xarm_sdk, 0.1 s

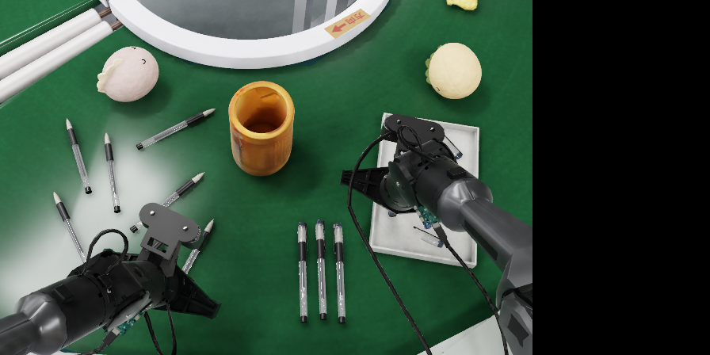R 390 -208 35, 30 -5 -95, 24 97 2, 26. L 259 102 44, 34 -19 -92, 44 90 -2, 22. Camera 7 -9 850, 45 -1 -89, 0 -100 2
right.set_servo_cartesian([390.0, -208.2, 34.8, 178.7, 17.7, 165.8])
right.set_gripper_position(270)
left.set_servo_cartesian([259.5, 101.7, 44.0, -178.9, 23.0, 154.2])
left.set_gripper_position(228)

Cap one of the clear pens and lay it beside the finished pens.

right.set_servo_cartesian([383.3, -214.0, 41.4, 180.1, 17.9, 166.5])
right.set_gripper_position(264)
left.set_servo_cartesian([255.0, 106.9, 42.5, -179.6, 22.3, 154.2])
